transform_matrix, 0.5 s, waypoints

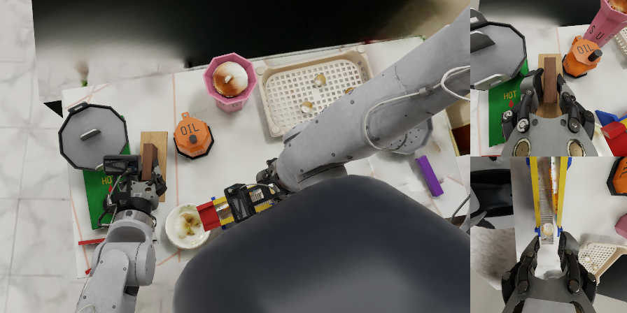R 257 -105 112, 1 21 -98, 100 -9 -1, 38. L 429 108 87, 75 -41 -52, -44 -89 6, 24. Camera 181 19 1011, 19 -9 -98, -44 -90 0
right matrix: 0.093 0.996 0.010 0.257 0.973 -0.093 0.213 -0.105 0.213 -0.010 -0.977 0.112; gripper: 0.038
left matrix: 0.488 -0.444 0.751 0.429 -0.185 -0.894 -0.408 0.108 0.853 0.060 -0.519 0.087; gripper: 0.024

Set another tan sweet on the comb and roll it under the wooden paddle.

right matrix: 0.126 0.991 0.042 0.353 0.952 -0.133 0.276 -0.228 0.279 0.005 -0.960 0.144; gripper: 0.043
left matrix: 0.411 -0.841 0.353 0.297 -0.323 -0.496 -0.806 0.142 0.852 0.217 -0.475 0.162; gripper: 0.000
